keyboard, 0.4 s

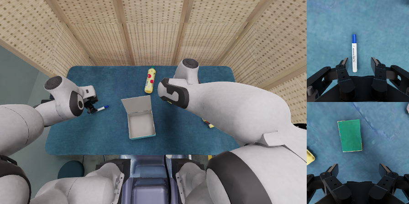R 126 736 317, -9 100 -5, 75 3 -66, 85. L -383 739 256, 2 100 4, 40 3 -91, 48. Camera 862, 0 93 36, 100 0 0

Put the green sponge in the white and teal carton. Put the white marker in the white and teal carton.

R> d4 f42 w30 i1 q2 l1 L> a8 f15 w3
